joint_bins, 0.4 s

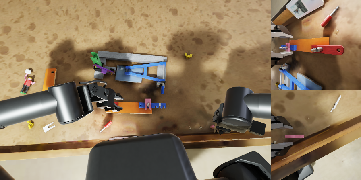R joints 46 -112 -9 -139 101 -66 11, 170 -407 61, -11 -22 -97, -89 45 0, 36. L joints -77 51 -93 -130 -132 -51 31, 321 52 121, -7 -50 -87, 99 -14 0, 38. Camera 146 -2 848, 30 -4 -95, -11 -99 0

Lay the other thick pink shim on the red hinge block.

161 120 115 142 130 142 135 89 128 128 128 128 128 128 128 93
